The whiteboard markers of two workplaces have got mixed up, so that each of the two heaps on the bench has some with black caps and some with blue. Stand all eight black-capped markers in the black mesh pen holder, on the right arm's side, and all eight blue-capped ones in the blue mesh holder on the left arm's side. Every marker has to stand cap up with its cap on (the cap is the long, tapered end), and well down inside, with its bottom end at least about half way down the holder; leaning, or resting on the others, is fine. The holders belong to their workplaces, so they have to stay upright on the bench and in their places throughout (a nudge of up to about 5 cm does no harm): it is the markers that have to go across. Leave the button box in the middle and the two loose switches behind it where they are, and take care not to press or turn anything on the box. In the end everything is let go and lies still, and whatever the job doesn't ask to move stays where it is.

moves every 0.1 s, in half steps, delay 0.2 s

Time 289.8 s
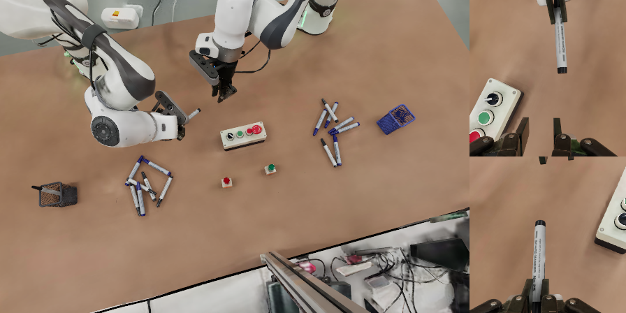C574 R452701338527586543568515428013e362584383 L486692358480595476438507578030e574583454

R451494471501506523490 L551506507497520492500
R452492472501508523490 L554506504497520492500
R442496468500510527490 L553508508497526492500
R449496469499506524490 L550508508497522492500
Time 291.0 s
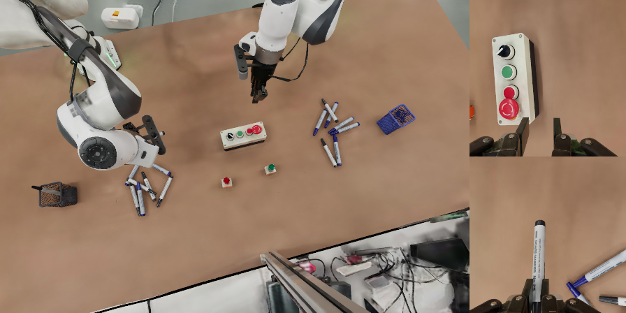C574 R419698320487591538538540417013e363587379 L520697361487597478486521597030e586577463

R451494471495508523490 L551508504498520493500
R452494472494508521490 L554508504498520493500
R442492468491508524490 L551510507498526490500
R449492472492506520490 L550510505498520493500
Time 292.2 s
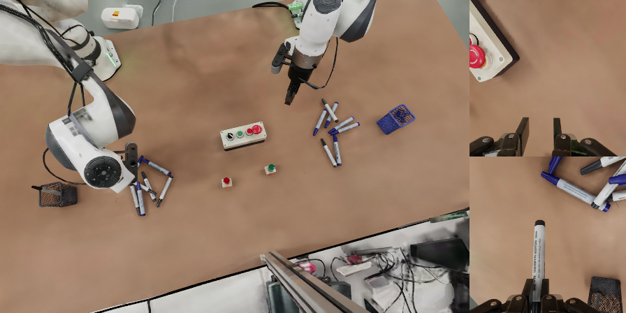C574 R386695301448581527501533405013e366591374 L553703363495598479539521590030e593574469

R451492473489506520490 L550510502500522492500
R449494472488506519490 L552510502498522493500
R444490470484506523490 L553510505500526492500
R450492475487504520490 L551510504500520492500
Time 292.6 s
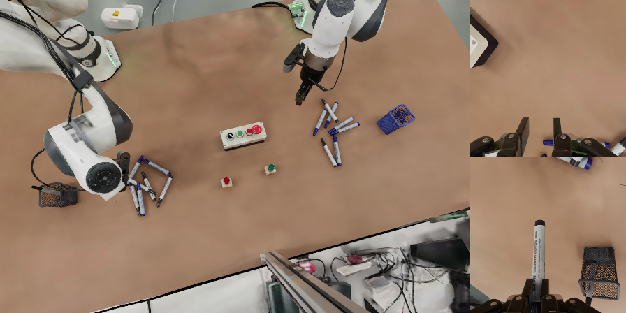C574 R375693295438575523492523403013e366592373 L564706364497598479555519581030e595574470

R450494475486504517490 L550510502500522492500
R442490468482506522490 L552512502500526492500
R448492474485504519490 L554512504500520494500
R450498475493502510490 L550512502500520494500
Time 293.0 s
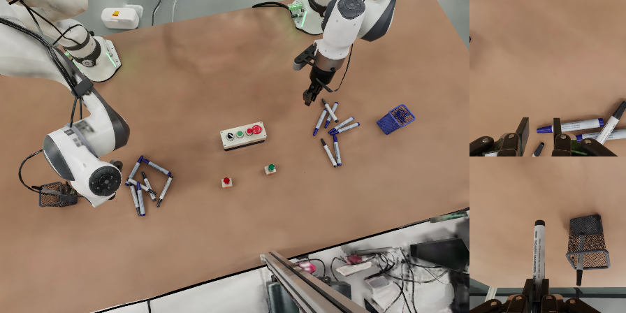C574 R364691289428567517486510402013e366593371 L575708365500598480570514570030e596574470

R445492471 L543510504501524493500
R436490466499500501490 L551512501501522490500
R438492467 L554514501500522492500
R444494470 L548516501501522493500
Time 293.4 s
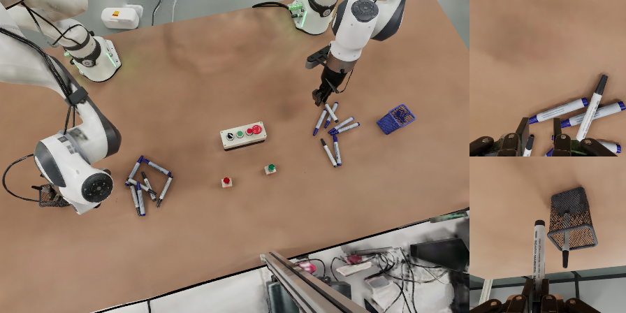C574 R353690283423562515484503401013e365594370 L586710366502598481581510558030e598574470

R445494471 L548514501501520493500
R461496480 L528508499501514496500
R471498487 L518508498500512497500
R476498488 L520510499500512497500
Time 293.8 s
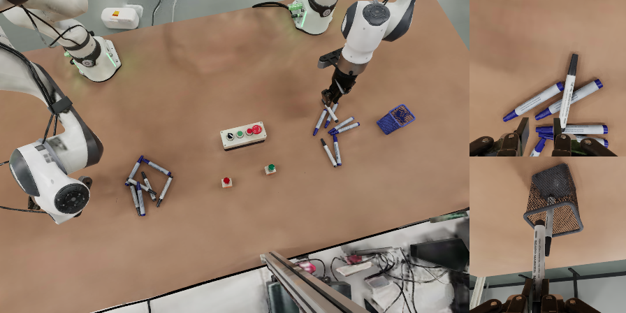C574 R341689277423562515484503401013e362595368 L596713366505598481589505546030e600574468

R468498484 L525510499500510497500
R471498487 L518508501500508497500
R481498491 L511506500500506497500
R486498492 L511506500500506497500
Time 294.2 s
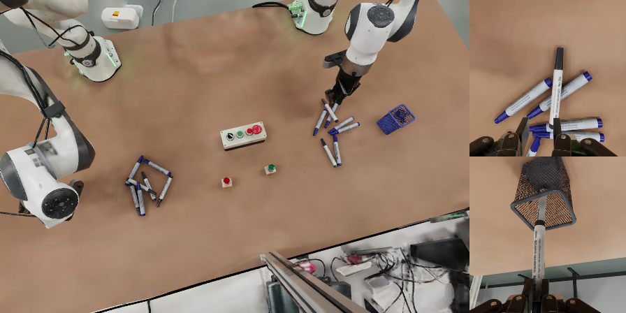C574 R336689274423562514484503401013e360595367 L601714367505598481592503539030e601574467

R483498492 L513506498500506497500
R483498492 L513506498
R484500494 L511506500501504499500
R487500493 L508504500501506499500
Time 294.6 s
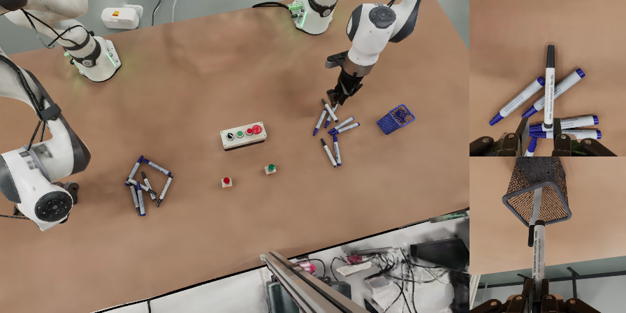C574 R333688273423562514484503401013e360596366 L603715367506598481594501535030e601574467

R490500496 L504502498
R496498499
hold
hold
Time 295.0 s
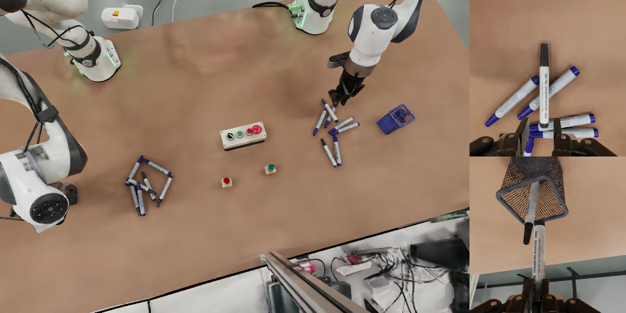C574 R332688272423562514484503401013e359596366 L605716367507598481595500533030e602575466

R496498502
R496498502
hold
hold
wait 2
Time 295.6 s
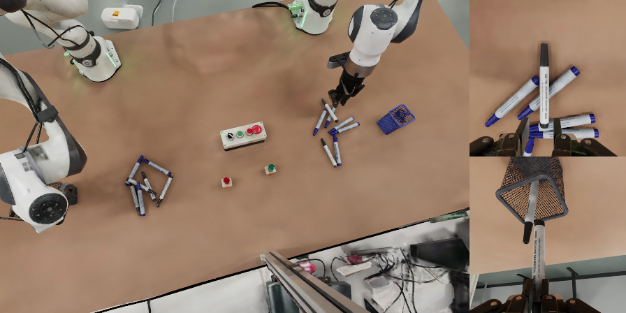C574 R331688272423562514484503401013e359596366 L605716367507598481595500533030e602575465

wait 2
R490510502 L501516496
R480520504 L503530494
R483542501 L504540490
R494556497 L505536491
R503562497 L505536491
R503554497 L505536491
